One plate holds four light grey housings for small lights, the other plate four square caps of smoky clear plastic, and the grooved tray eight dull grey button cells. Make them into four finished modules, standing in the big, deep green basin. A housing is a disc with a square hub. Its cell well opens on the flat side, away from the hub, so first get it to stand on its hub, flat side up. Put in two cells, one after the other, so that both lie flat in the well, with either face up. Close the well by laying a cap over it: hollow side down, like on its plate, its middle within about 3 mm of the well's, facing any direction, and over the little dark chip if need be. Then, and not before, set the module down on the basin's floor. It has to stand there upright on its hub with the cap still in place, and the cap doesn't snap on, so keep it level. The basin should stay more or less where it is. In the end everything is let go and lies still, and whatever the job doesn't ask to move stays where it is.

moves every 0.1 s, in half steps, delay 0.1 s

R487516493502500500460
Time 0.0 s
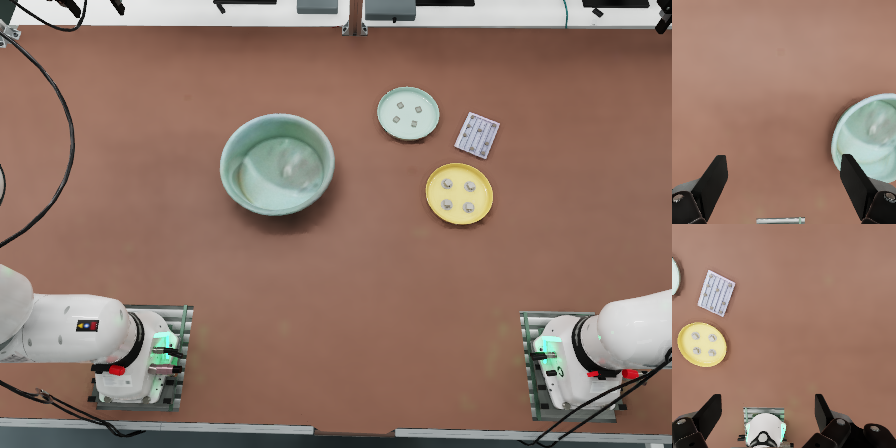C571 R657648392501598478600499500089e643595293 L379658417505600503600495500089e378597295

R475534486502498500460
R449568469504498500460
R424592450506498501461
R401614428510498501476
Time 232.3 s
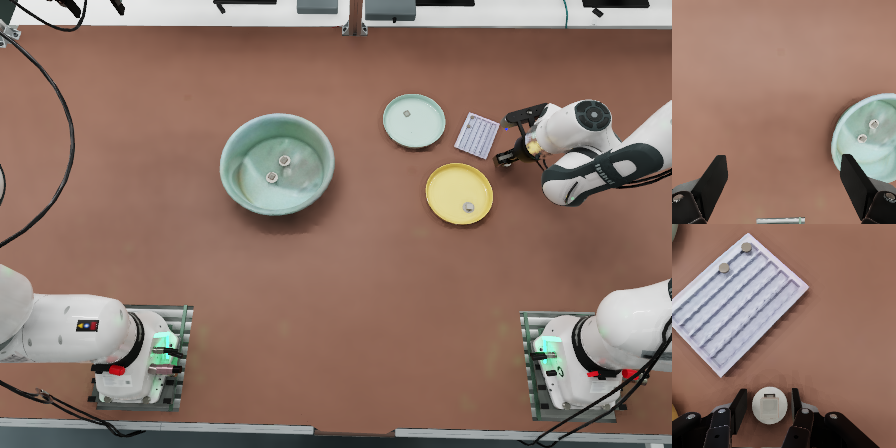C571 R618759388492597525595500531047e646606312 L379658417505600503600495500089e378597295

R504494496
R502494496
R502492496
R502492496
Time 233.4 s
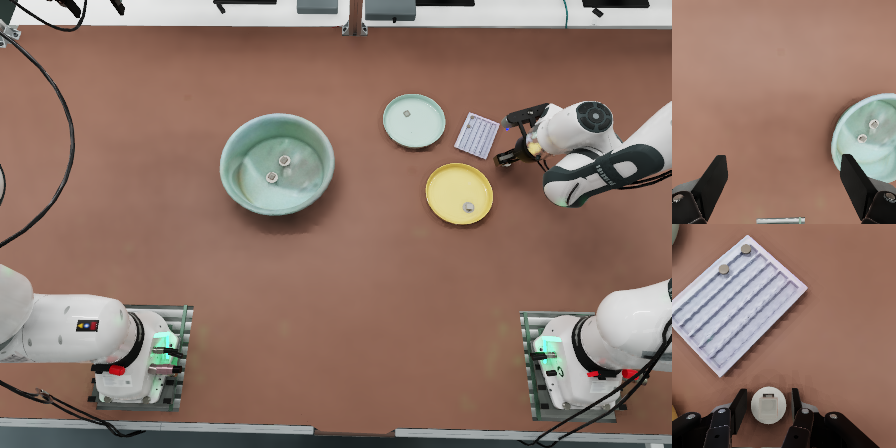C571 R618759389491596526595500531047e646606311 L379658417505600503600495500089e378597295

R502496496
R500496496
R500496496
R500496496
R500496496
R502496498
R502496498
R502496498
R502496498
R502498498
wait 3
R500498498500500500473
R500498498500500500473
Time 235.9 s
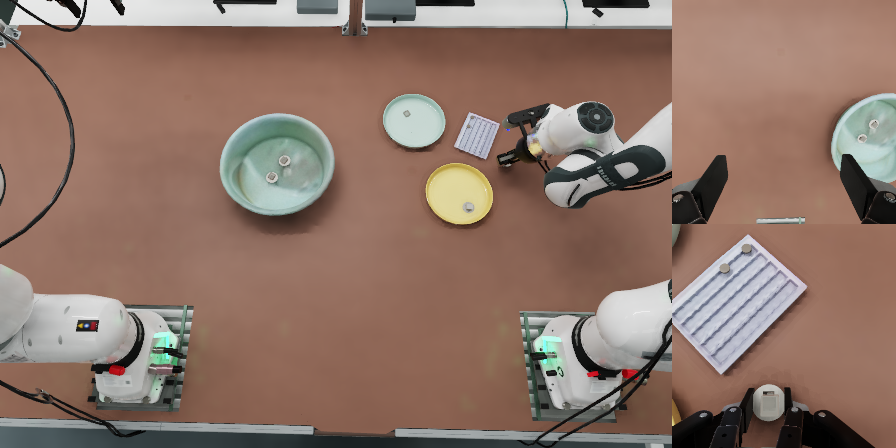C571 R619758388491596526595500531032e646605310 L379658417505600503600495500089e378597295

R488418499500486500490
R486394497500484498490
R491406493498486498490
R463404486498482496490
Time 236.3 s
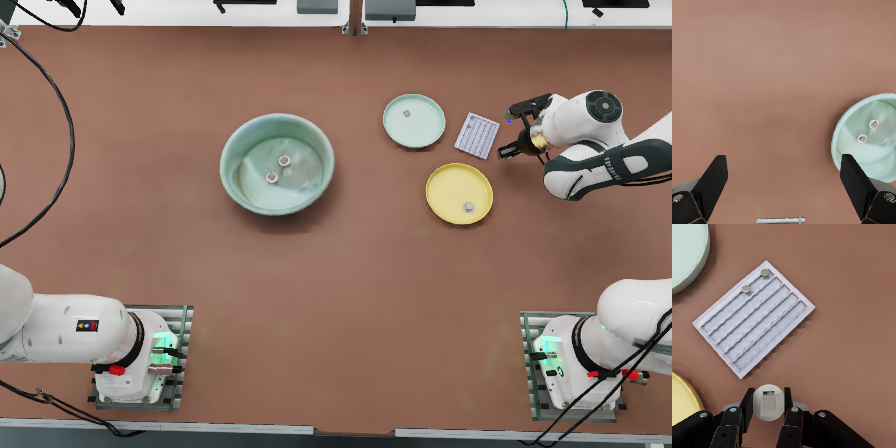C571 R615748389488596527593502536032e649601304 L379658417505600503600495500089e378597295

R433402483498480496490
R391406485498474498490
R368410489500472496490
R356426492500470496490
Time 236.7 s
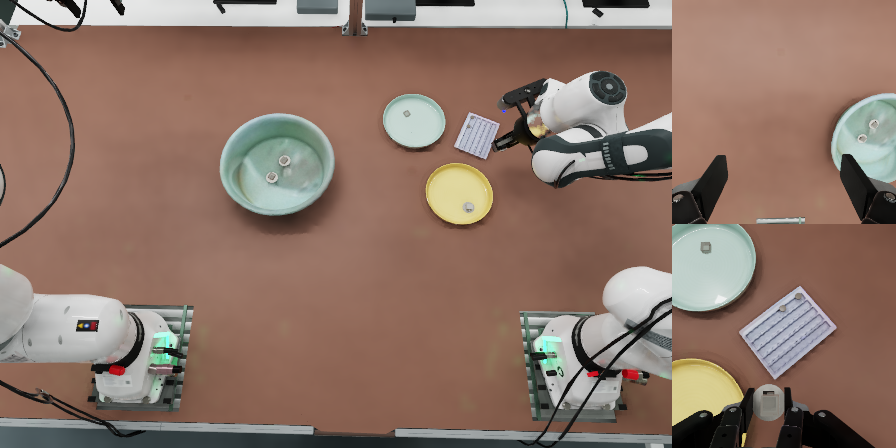C571 R604735387486596525590501544032e646596293 L379658417505600503600495500089e378597295

R345434501500470498490
R336444508500468502490
R326450511500470504490
R318462512499470506490
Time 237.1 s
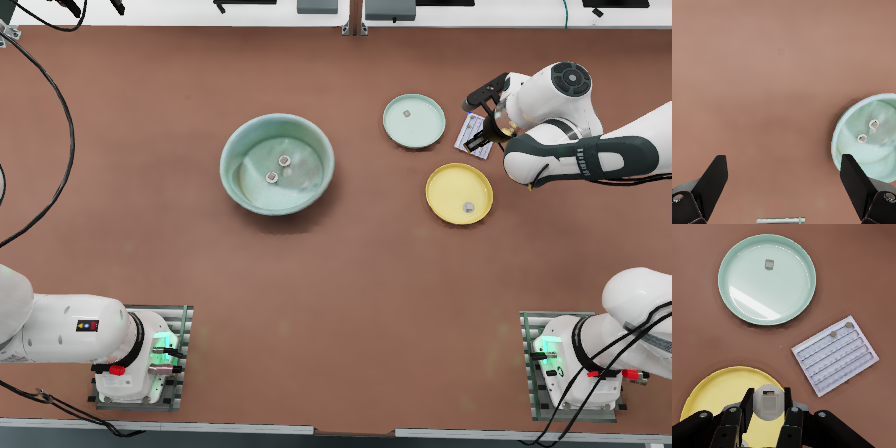C571 R582727384486596523581497558032e638594289 L379658417505600503600495500089e378597295

R312474512495468508490
R310486511493468509490
R310496513491466511490
R310502515489466511490
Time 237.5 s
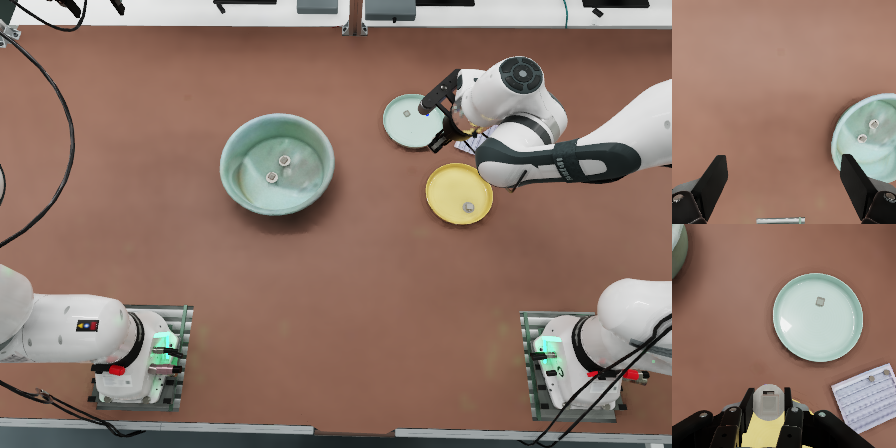C571 R557722382484596524570494571032e635596294 L379658417505600503600495500089e378597295

R308508515489466509490
R307510517489468507490
R305514517491468507490
R307518517491470505490
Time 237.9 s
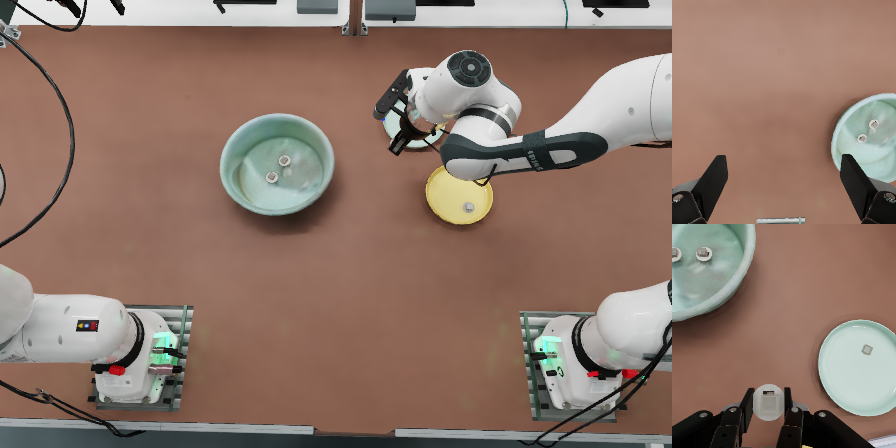C571 R532721380480596519556496583032e630604307 L379658417505600503600495500089e378597295

R307524517491470505490
R311536520491470505490
R311544520492468503490
R317562522492470503490
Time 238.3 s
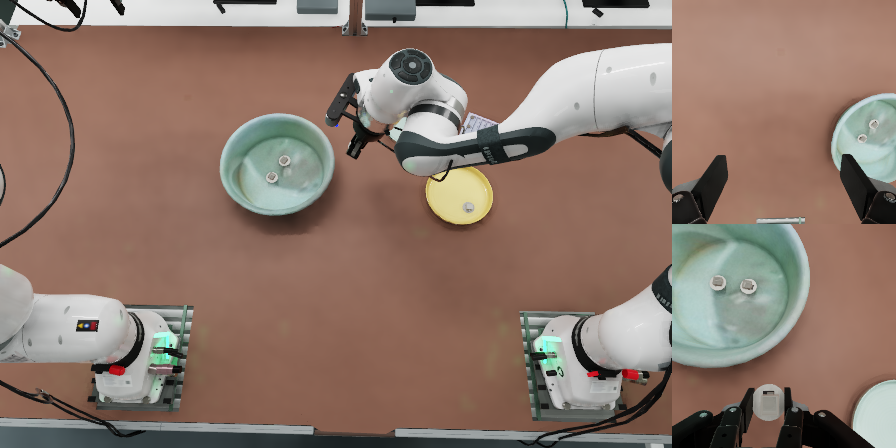C571 R506722378477596515543497590032e619615317 L379658417505600503600495500089e378597295

R321576523492470503490
R339600524492472503490
R355618526494474503490
R391628529494476501490
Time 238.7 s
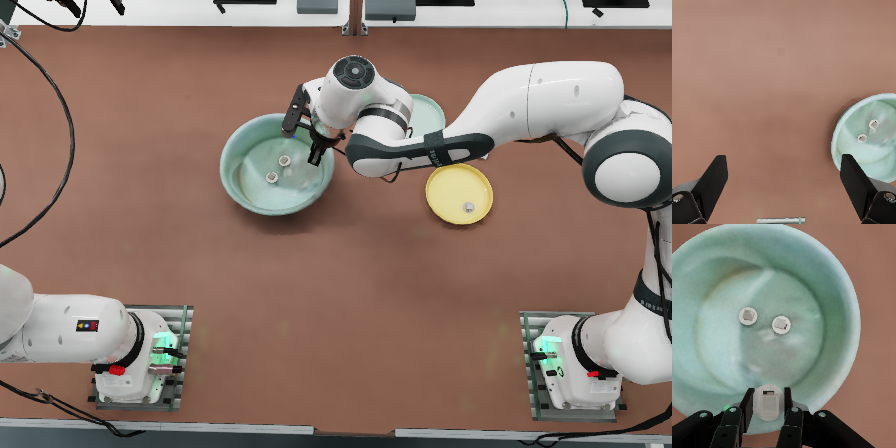C571 R481730376475596510529497596032e603632323 L379658417505600503600495500089e378597295

R423630531494478501490
R455614532494482501490
R477594532494484501490
R491572531496490502490
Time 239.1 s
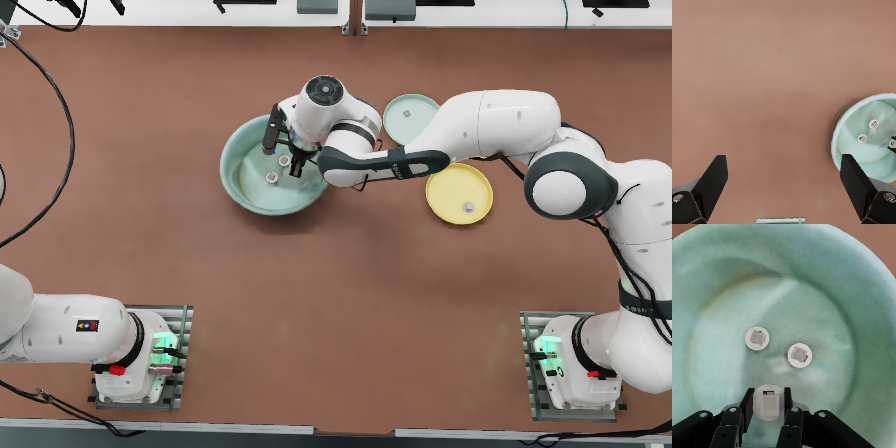C571 R469745376473596507518498598032e592649324 L379658417505600503600495500089e378597295

R497556526496494502490
R500548522
R500544518
R500542516
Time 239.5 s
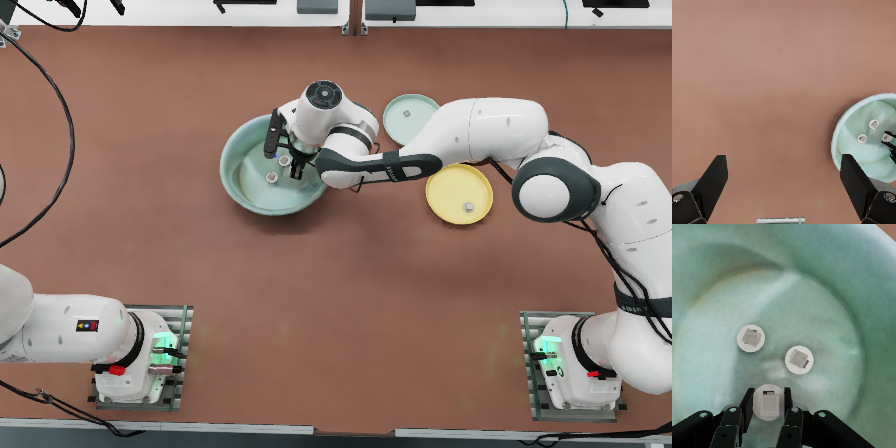C571 R469751378473596506515499599032e590655324 L379658417505600503600495500089e378597295

R498542516
R498540518
R498538518
R498534518
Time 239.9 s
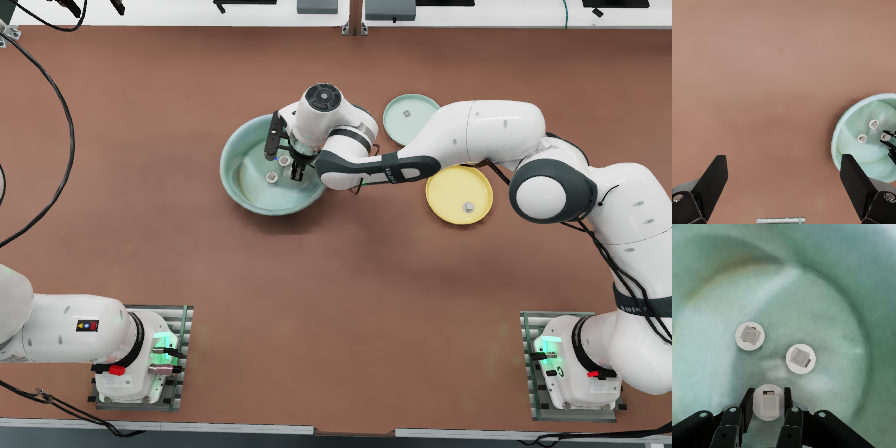C571 R469753378474596505515499599032e590656324 L379658417505600503600495500089e378597295

R498532518
R496530518
R496530518
R496530518
R498530518
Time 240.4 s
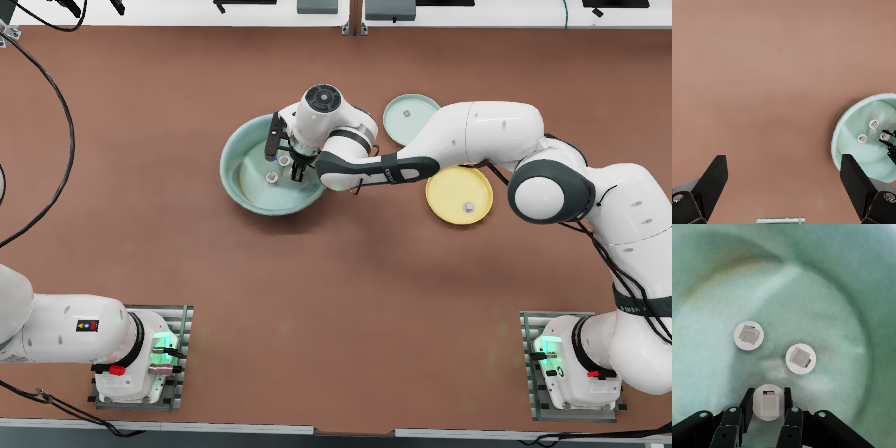C571 R469754378474596505515499599032e589657324 L379658417505600503600495500089e378597295

R498528518
R498526516
R497520514
R497516512
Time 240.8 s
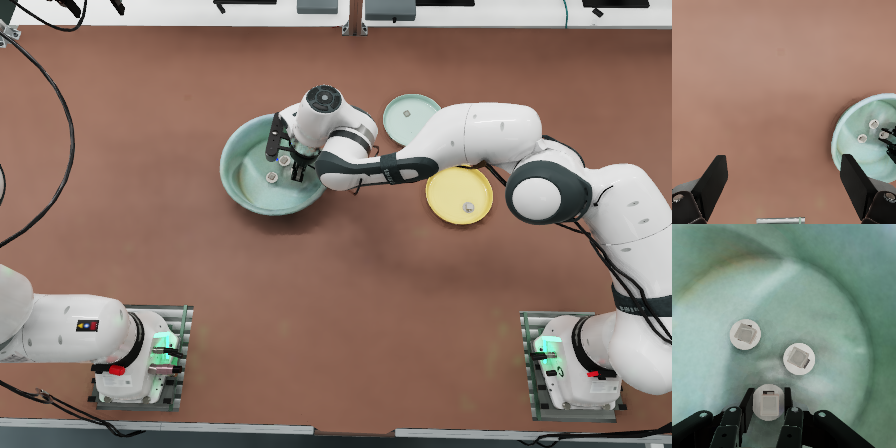C571 R469756378474596505515499599032e589658324 L379658417505600503600495500089e378597295

R497514512
R497514512
R499516512
R499516510
R499516510
R499516510
R499516510
R499516510
R499516510
R499516510
R499512506
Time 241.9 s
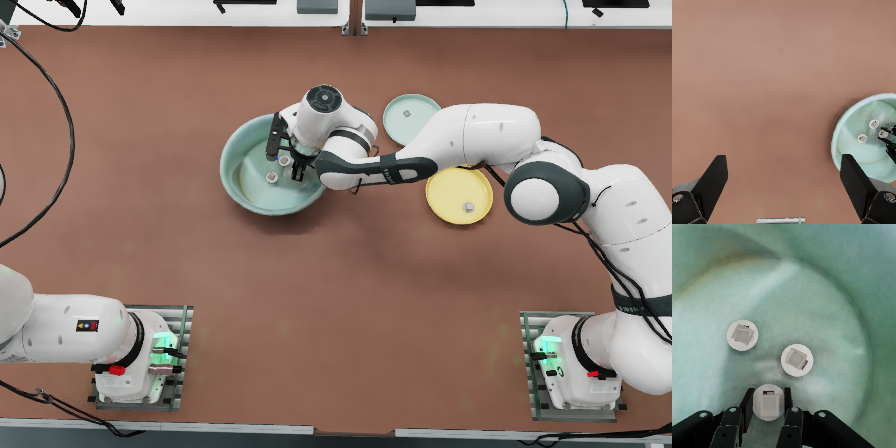C571 R469757379473596505515499599032e589659324 L379658417505600503600495500089e378597295

R498504502
hold
R498500496
R498500496
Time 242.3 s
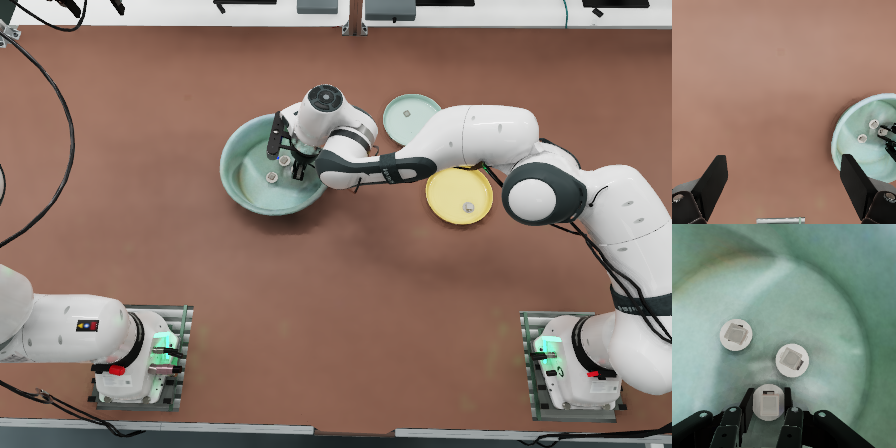C571 R469758380473596505515499599032e589660324 L379658417505600503600495500089e378597295

R498500496
hold
hold
hold
hold
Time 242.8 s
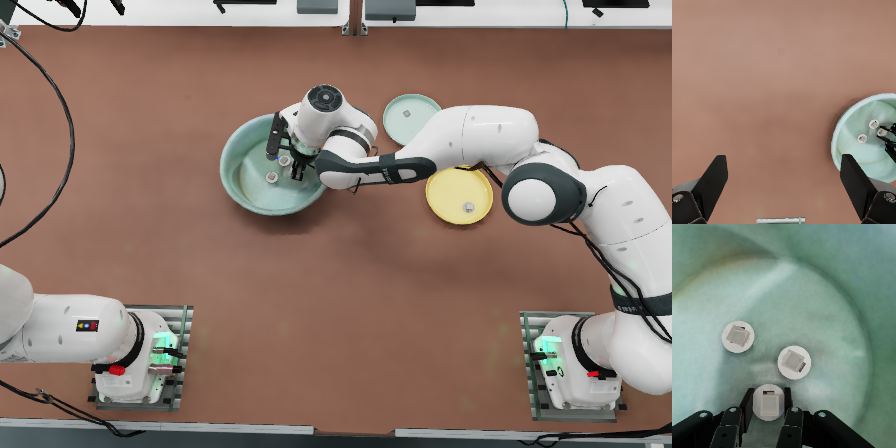C571 R468758380472596504515500599032e589661324 L379658417505600503600495500089e378597295

hold
R502500500498500500518
R502500500498500500518
R502500500498500498518
R502500498500500498510
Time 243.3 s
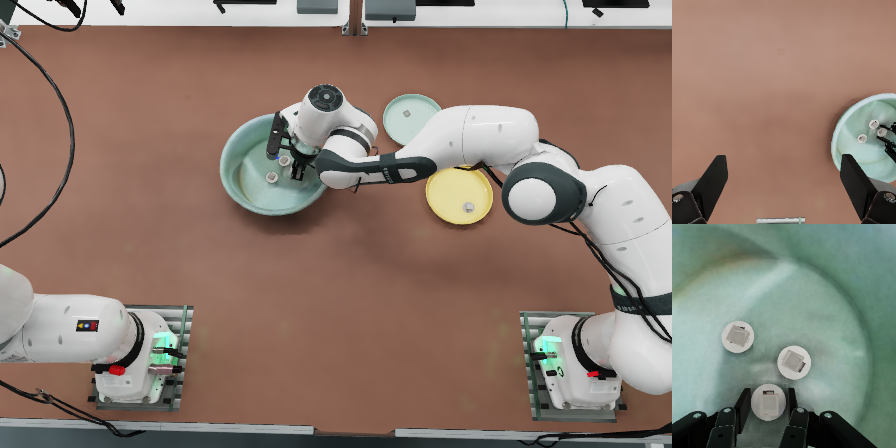C571 R469758380472596504515500599045e589661325 L379658417505600503600495500089e378597295

hold
hold
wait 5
R502478500
R502460500
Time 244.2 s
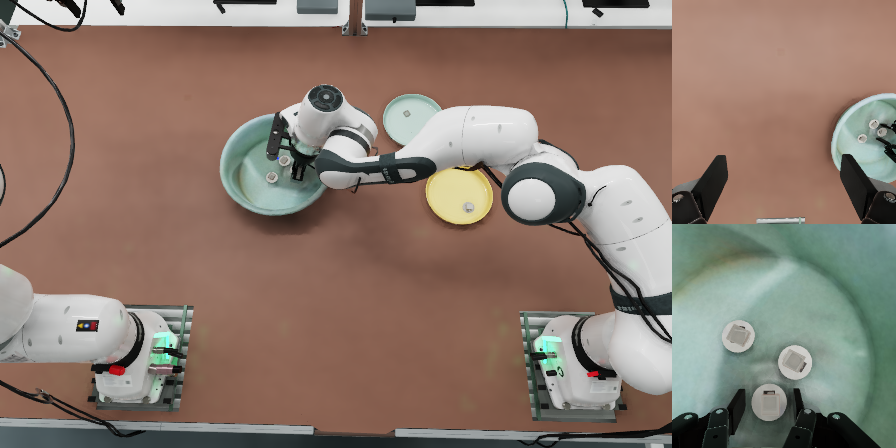C571 R468758380472596504514500599050e589661324 L379658417505600503600495500089e378597295

R508420501499516494500
R516386500497532490500
R551364491496552483500
R582354480494564479500
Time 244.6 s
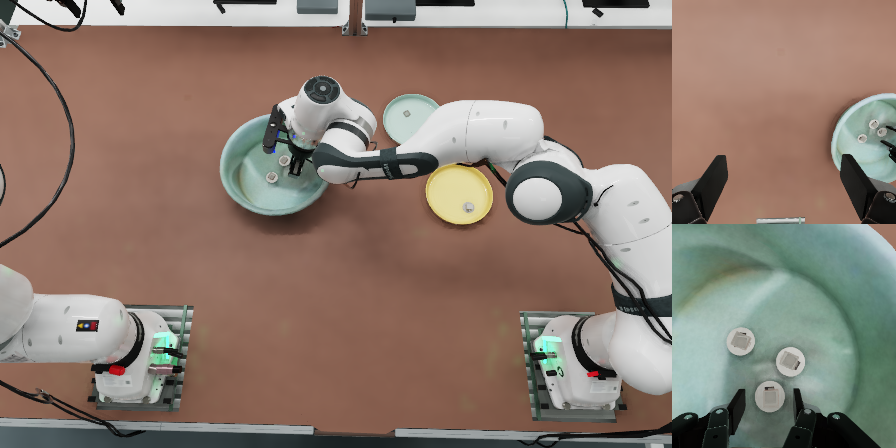C571 R469749380475597505522501598050e589656323 L379658417505600503600495500089e378597295

R626376468490574475484
R665400462487582473484
R695434461483592470484
R713456461479598470500
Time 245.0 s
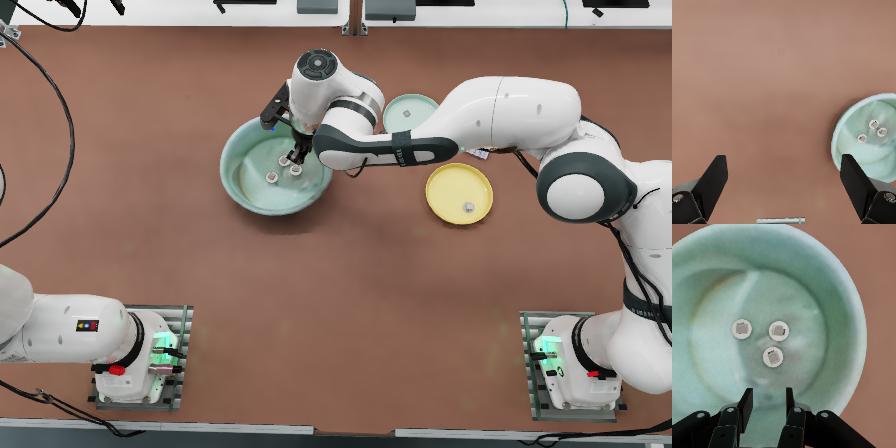C571 R480729376487599506554502584035e594638320 L379658417505600503600495500089e378597295

R717474459474606473500
R715482455472610475500
R714488453470614481500
R710490452468618483500
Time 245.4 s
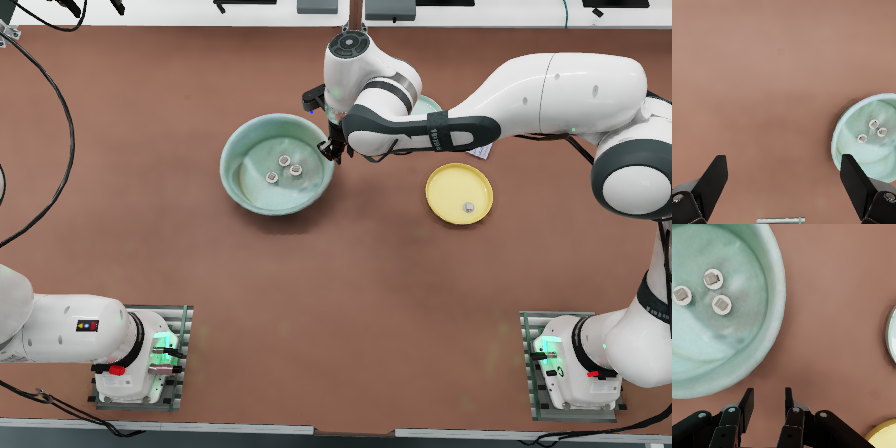C571 R506724371500600494588503547034e606622317 L379658417505600503600495500089e378597295

R708496452467620489500
R708498452467622493500
R704504454468622499500
R702510454470622503500
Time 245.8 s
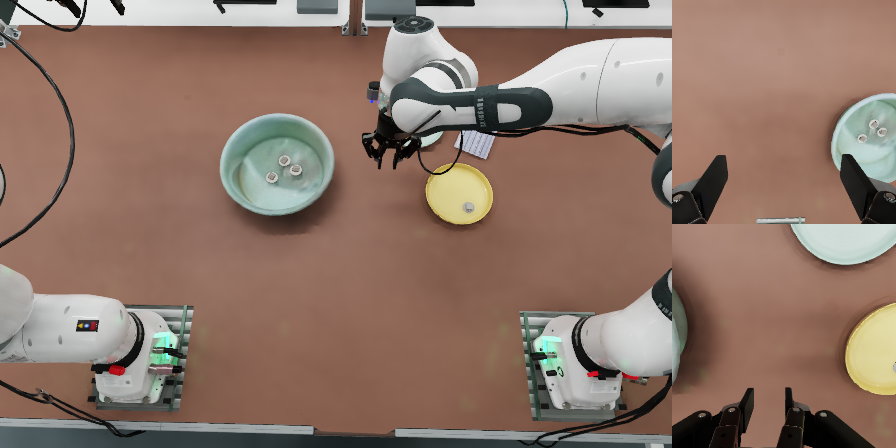C571 R532723364495596473600502491034e620610311 L379658417505600503600495500089e378597295

R701520455473622507500
R699528455475622510500
R695542457481618512500
R693554459485614513500
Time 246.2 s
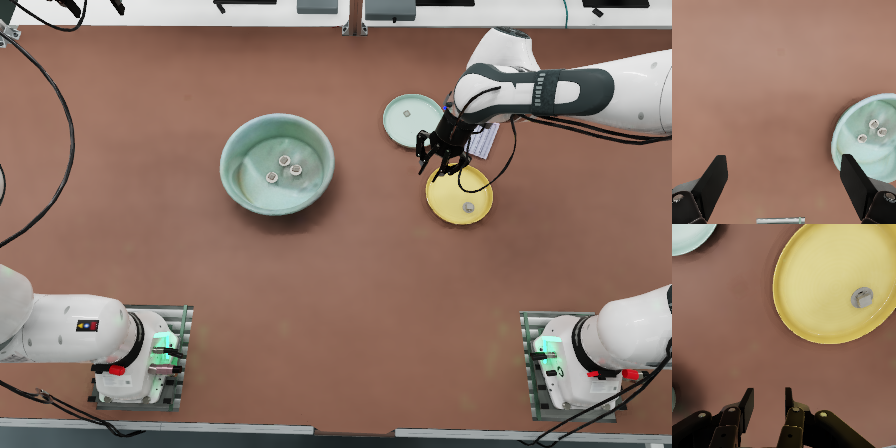C571 R557726358470588464578501438034e631599300 L379658417505600503600495500089e378597295

R672574465488606515500
R654588469492600515500
R617592477495592514500
R590594485497584514500
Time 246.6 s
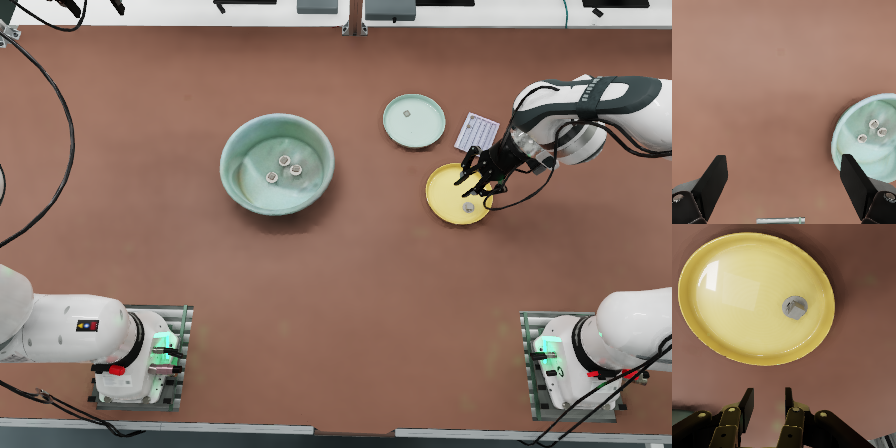C571 R578736354444580478537500407034e636595291 L379658417505600503600495500089e378597295

R561580492497574512500
R542570498497564512500
R534550501497544506500
R532534503498528500500
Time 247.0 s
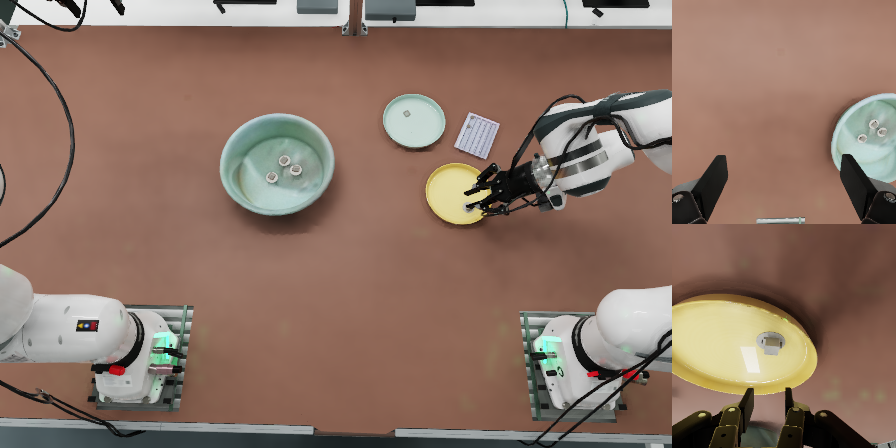C571 R583746352433574499503501400034e638596294 L379658417505600503600495500089e378597295

R532520505498516496500
R529512507499512494500
R527510507501510494500
R527510507501510494500
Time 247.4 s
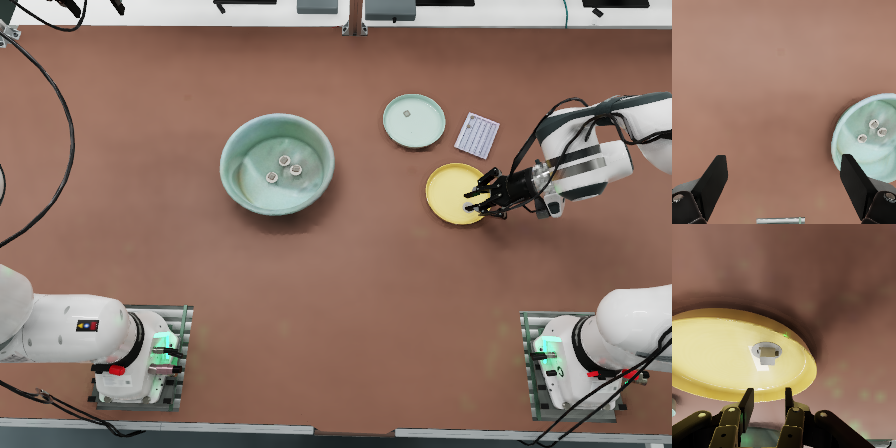C571 R584748352432573502498500400034e639597296 L379658417505600503600495500089e378597295

R527510507501510494500
R527510507501510494500
R527510507500510496500
R524508502498508496500
R518506498
R515506495
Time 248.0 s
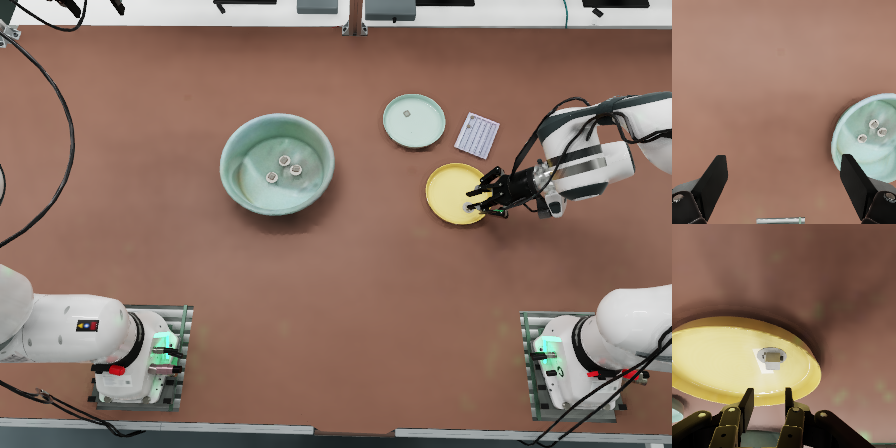C571 R586749353433574504495500400034e639597296 L379658417505600503600495500089e378597295

R513506495
R513506495
R511504495
R509504495
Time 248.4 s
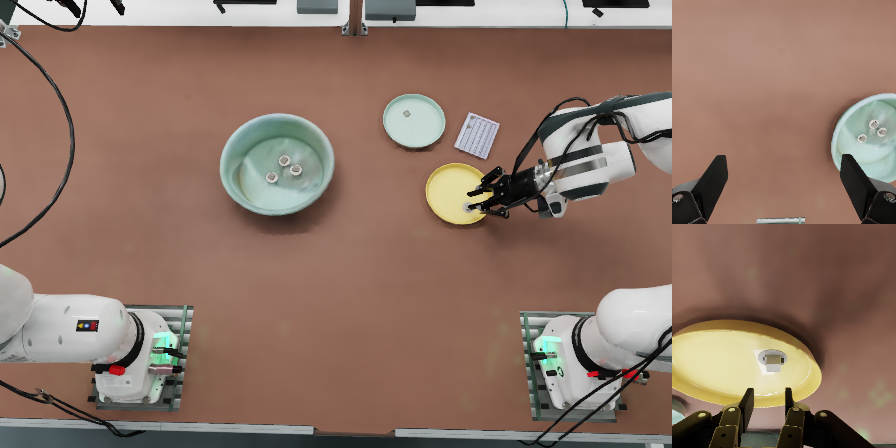C571 R586749353433574504494500400034e639597296 L379658417505600503600495500089e378597295

R509504495
R509504495
R509504495
R509504495
R507502495
R504502496
hold
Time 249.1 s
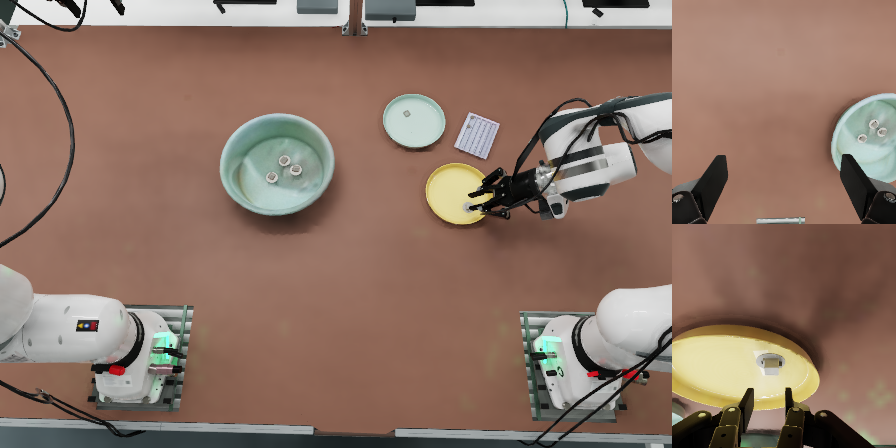C571 R587750352434575504494500400034e639597296 L379658417505600503600495500089e378597295

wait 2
R502508500
R504518500
R504526498
R502532498
R500530502
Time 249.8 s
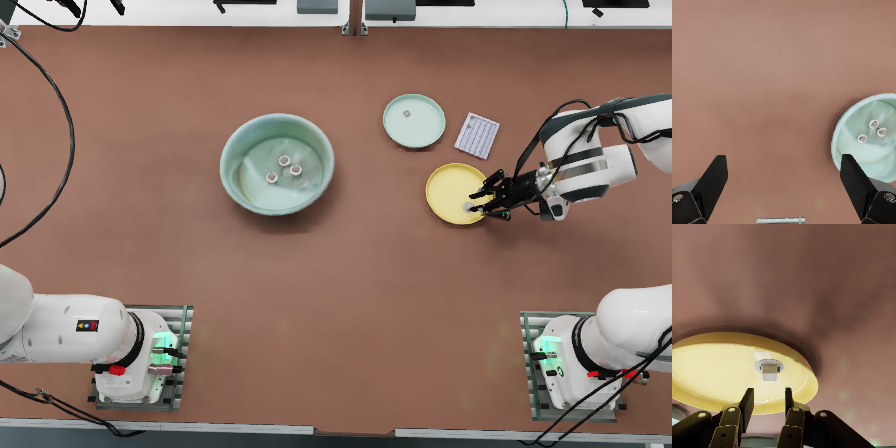C571 R588751352434575504492499400034e639598298 L379658417505600503600495500089e378597295

R497526506
R495518510
R495512514
R495508514
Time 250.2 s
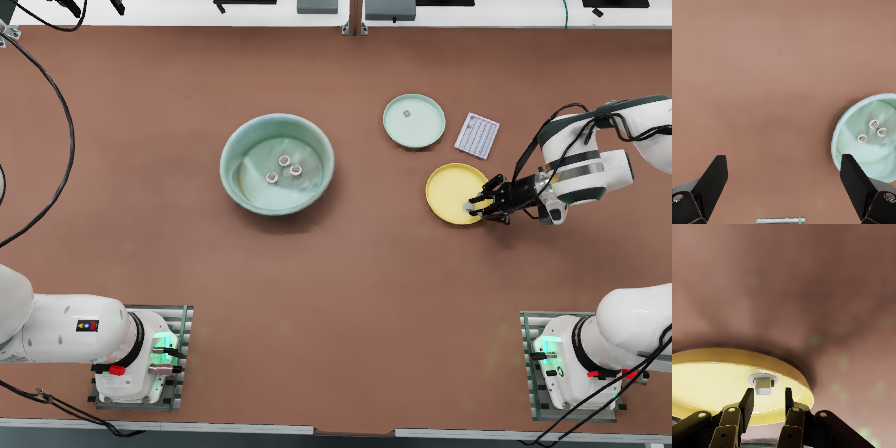C571 R589754350434575504492498400034e640599301 L379658417505600503600495500089e378597295

R495506514
R495504514
R495504514
R495504512
R495504512
R495504512
R495504512
R495504512
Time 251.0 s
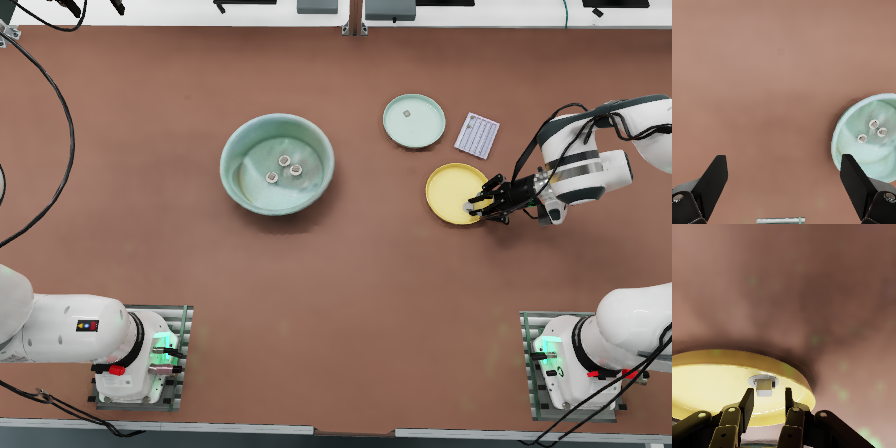C571 R589755351434575504492498400034e640599301 L379658417505600503600495500089e378597295

R495504510
R495504508
R498504504
hold
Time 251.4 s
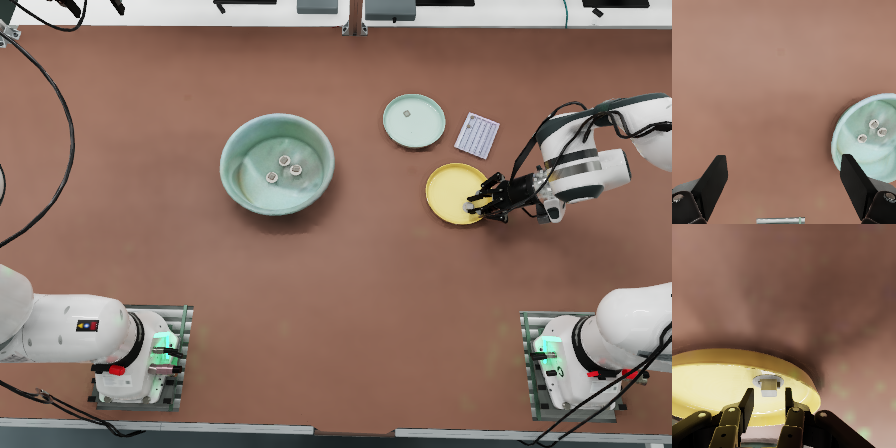C571 R588755352434575504493499400034e641600302 L379658417505600503600495500089e378597295

hold
hold
hold
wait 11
R502496500502502500471
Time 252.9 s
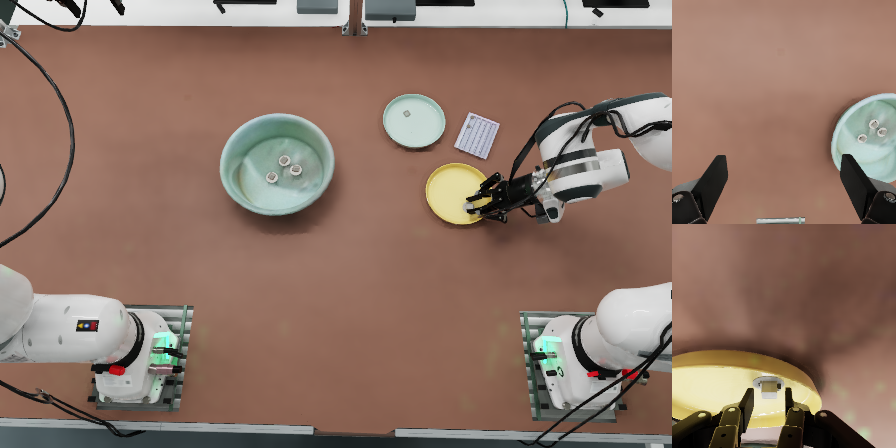C571 R588756352434575504493499400034e641601303 L379658417505600503600495500089e378597295

R500496500502502500471
R500496498500500500472
R500496496500500500487
R502498496500500500490
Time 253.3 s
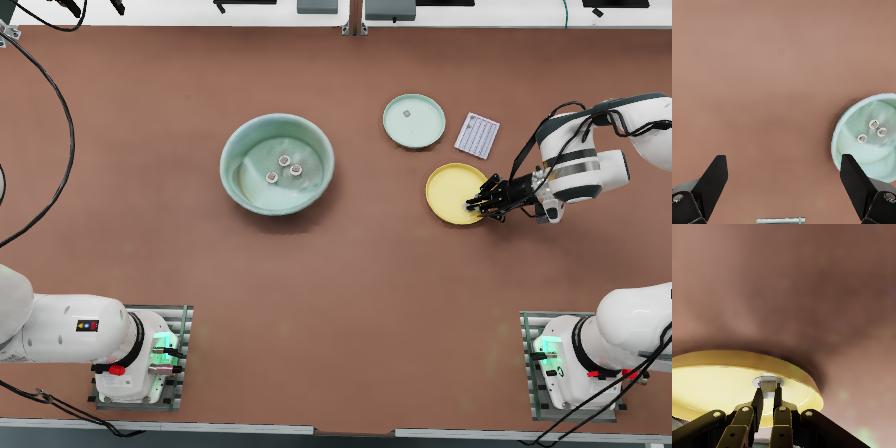C571 R588756353433574505492500400015e641600303 L379658417505600503600495500089e378597295

R500498496500500500490
R500498496500500500490
R500498496
R502498496
R502498496
R502498496
R502488496
R502478496
R500460496499492492490
R501444494500486484490
R488430497497478474490
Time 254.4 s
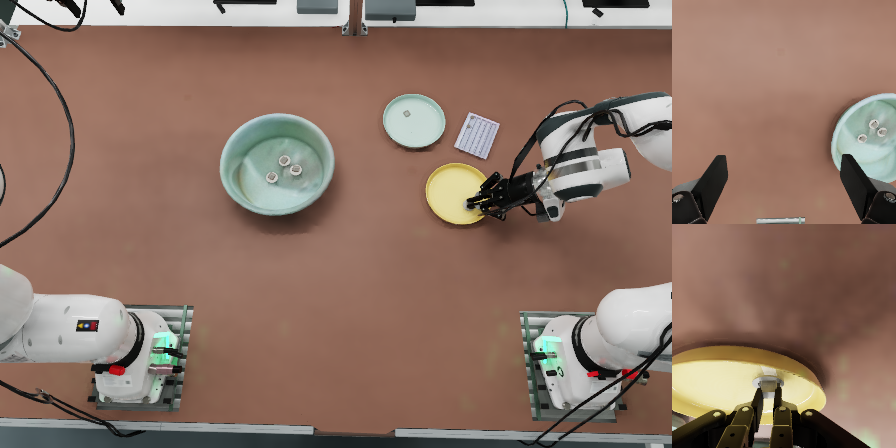C571 R588754354434575505493501400015e640599301 L379658417505600503600495500089e378597295

R476420502497474466490
R454426514500470458490
R435436528505468454490
R422454541507464450490
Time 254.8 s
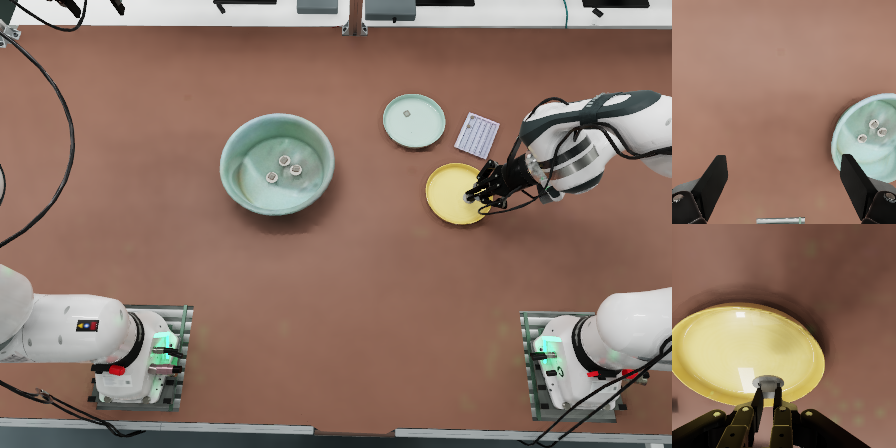C571 R584744355447585495508500400015e635595291 L379658417505600503600495500089e378597295

R415470552509462451490
R412484560513462449490
R409498565515460451490
R409512569517460451490
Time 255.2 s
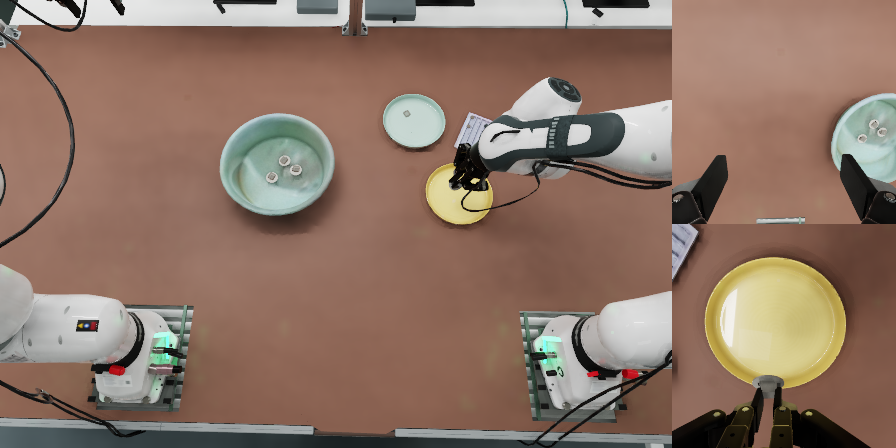C571 R572737361474596493529501404015e630595288 L379658417505600503600495500089e378597295

R409522571517458449490
R410526576519458450490
R412526580523458448490
R412526582529458449490
